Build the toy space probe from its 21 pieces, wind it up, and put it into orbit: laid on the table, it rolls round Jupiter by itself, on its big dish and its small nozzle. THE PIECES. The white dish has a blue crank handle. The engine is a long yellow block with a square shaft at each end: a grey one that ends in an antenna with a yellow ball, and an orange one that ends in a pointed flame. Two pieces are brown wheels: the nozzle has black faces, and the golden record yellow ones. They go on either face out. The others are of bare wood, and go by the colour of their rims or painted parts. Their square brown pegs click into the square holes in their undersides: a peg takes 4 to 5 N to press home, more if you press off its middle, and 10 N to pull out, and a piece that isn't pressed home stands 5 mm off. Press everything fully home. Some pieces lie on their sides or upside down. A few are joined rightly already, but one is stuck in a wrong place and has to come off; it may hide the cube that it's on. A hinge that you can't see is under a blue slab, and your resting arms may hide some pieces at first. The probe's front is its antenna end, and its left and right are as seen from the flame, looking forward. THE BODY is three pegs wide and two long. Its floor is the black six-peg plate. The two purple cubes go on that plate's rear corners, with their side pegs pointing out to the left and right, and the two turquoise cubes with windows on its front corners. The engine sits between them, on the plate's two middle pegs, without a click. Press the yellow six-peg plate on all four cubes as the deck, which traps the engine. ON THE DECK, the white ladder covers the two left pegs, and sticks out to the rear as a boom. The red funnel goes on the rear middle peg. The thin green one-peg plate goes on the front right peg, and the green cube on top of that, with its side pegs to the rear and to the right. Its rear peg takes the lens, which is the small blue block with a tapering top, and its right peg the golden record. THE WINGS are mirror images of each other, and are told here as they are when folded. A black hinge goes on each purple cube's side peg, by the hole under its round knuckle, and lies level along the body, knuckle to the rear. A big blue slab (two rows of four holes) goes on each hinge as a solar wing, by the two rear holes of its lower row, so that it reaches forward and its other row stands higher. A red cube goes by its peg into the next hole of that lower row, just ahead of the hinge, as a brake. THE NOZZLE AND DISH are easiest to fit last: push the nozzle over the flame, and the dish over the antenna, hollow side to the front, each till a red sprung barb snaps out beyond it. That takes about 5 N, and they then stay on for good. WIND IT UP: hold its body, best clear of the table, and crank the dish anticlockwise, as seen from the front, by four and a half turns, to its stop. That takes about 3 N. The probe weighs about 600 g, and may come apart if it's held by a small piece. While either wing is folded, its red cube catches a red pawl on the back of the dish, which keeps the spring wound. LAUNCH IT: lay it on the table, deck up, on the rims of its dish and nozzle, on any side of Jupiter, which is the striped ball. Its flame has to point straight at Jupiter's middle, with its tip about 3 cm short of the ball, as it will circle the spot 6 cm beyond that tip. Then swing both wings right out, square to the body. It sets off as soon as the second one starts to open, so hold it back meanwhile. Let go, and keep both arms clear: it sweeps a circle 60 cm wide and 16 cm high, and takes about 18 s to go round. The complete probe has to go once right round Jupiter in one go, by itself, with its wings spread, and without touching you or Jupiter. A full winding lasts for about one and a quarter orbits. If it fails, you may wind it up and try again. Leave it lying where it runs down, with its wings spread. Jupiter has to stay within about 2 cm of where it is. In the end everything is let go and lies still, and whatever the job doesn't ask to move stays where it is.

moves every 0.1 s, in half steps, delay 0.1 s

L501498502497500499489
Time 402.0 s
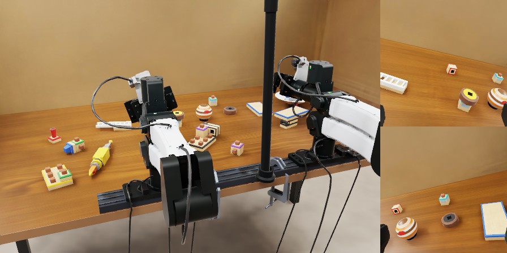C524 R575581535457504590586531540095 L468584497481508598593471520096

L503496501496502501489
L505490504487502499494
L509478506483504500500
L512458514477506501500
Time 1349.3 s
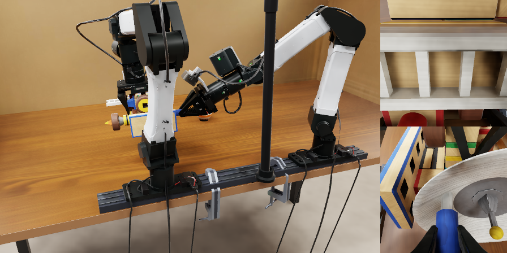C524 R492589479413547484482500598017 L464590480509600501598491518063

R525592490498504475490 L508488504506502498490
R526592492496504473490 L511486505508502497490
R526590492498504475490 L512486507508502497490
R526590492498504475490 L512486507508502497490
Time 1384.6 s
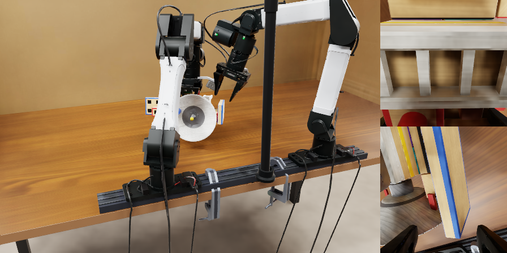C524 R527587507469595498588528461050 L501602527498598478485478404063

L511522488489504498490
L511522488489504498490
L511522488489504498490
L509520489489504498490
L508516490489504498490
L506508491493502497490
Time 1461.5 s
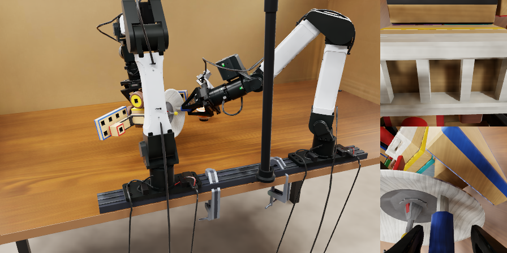C524 R496597506413546515546569556041 L463595505518598490585479451063

R498498501499502503460
R500502500498502501484
R503504501499500498484
R503504501499500498484
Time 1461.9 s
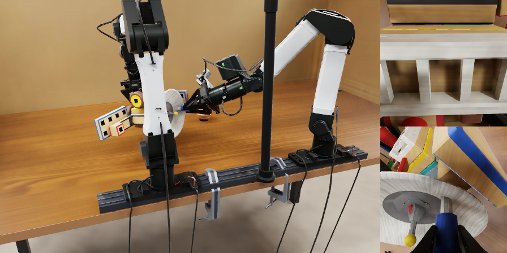C524 R496596506412545515545569557017 L463595505518598490585479451063

R493474500500500507490 L497504499499500503490
R486446500502498513490 L496506501498500504490
R479428490502496513490 L495506503
R473410482501494516490 L497506507501498502490
R470406463500490514490 L502506511503496501490
R466404446498488516490 L509504513505494497490
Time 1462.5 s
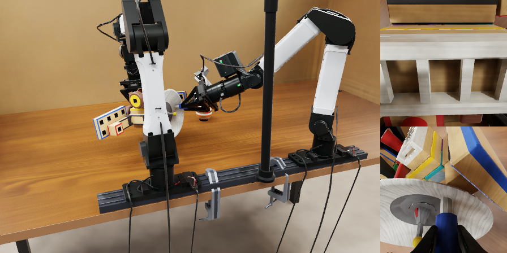C524 R494594506413546515546569556017 L462595505516598489585480451063

R464420430496486512490 L513502513505494494490
R465440417494484509490 L517500515506494491490
R470468409492484503490 L522498514507494488490
R474494404492484498490 L525496515508492487490
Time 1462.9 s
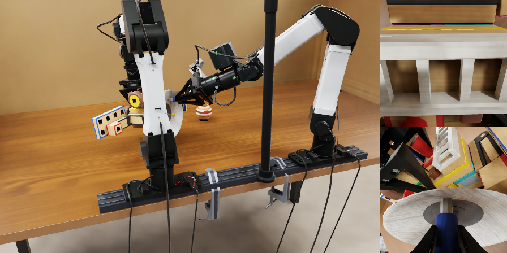C524 R490587502412545517546569556017 L462595505515598489585481451063

R480526407493486493490 L522494511507494488490
R485552411492486488490 L520494508505494489490
R494578424493488483490 L518494505503496491490
R503598437494492480490 L516494502502496492490
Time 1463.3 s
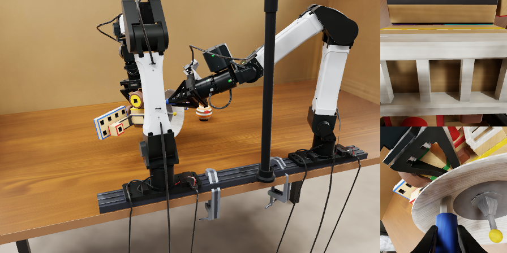C524 R485586491412544516545569556017 L463595505517598490585480452063

R514610457495496479490 L512494497501498494490
R525620473498500479490 L512494492499500496490
R535622495499502481490 L509494489497502495490
R542622512501506480490 L506494484495504496490
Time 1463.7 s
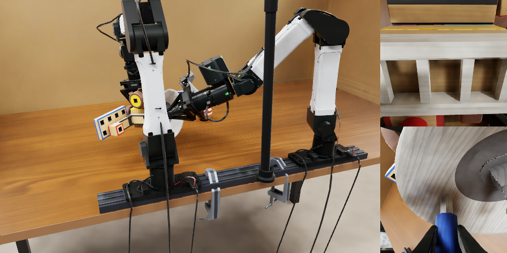C524 R483594485412545515545569557017 L463595505517598490585480452063

R550614531501508480490 L504496481494506499490
R553604546500510483490 L501498477491506501490
R555584564503512486490 L497500478491508501490
R554568579503514491490 L494502477491508504490
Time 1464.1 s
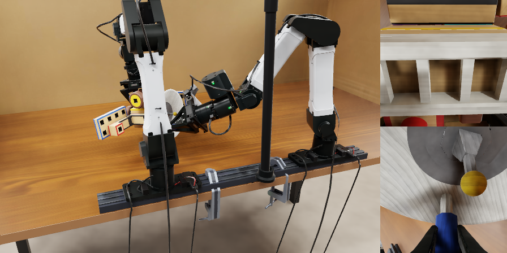C524 R486604485412545515545569556017 L463595505517598488585479452063

R551542589505514494490 L493504478492508506490
R548522596506514498490 L490504478490508507490
R542494597508514502490 L488506479490508507490
R535468597509514506490 L489508481491508508490
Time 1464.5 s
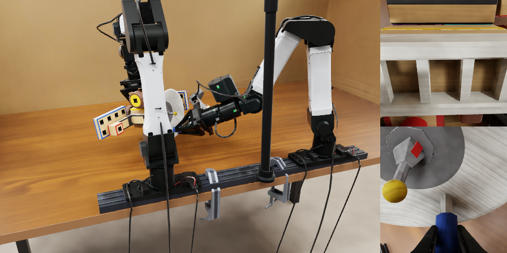C524 R490608493412545514545570556017 L463595505517598489585480451063

R528440587508510509490 L492512484492506506490
R522418579509508513490 L493512486493504504490
R513400561508504516490 L495512489495502503490
R502386545508500519490 L496514493495502503490
